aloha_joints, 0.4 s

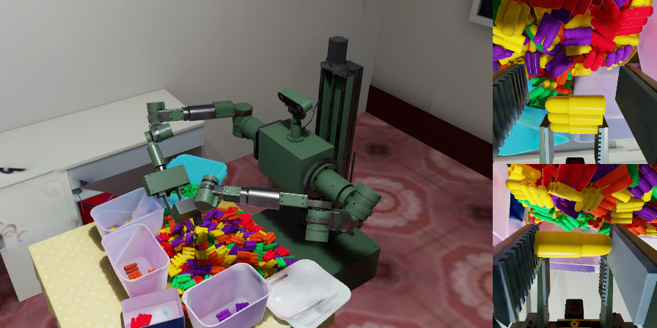R joints 4 74 23 -83 -73 -69 -25, 612 14 186, 3 74 -67, -100 -2 -8, 42. L joints -39 71 28 -74 33 -66 49, 609 80 184, 6 -50 -87, 100 1 7, 55. Torso joints 208. Base. Camera 1170 1265 1306, -46 -68 -56, -83 56 0
[-0.674, 1.242, 0.484, -1.291, 0.568, -1.145, 0.861, 0.64, 0.073, 1.288, 0.404, -1.451, -1.281, -1.201, -0.433, 0.49, 0.208, 0.000, 0.000, 0.000]

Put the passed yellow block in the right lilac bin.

[-0.695, 1.228, 0.483, -1.262, 0.560, -1.195, 0.872, 0.64, 0.116, 1.286, 0.398, -1.410, -1.281, -1.273, -0.449, 0.34, 0.208, 0.000, 0.000, 0.000]
